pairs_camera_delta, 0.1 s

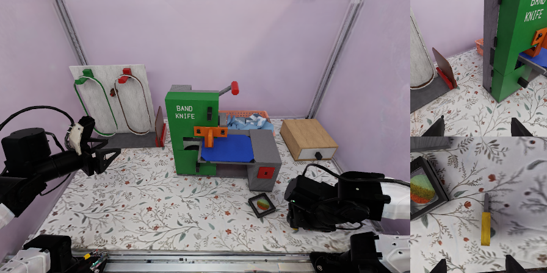R 280 249 586, -3 49 87, 99 11 -2, 56. L -282 32 583, 60 -30 75, 79 40 -47, 67. Camera 647, -1 -77 -64

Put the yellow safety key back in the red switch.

R: position x=+5 y=+2 z=+3 rotation rx=-0.5 ry=+1.4 rz=-1.6 grip=+1 | L: position x=+0 y=+0 z=+0 grip=-1
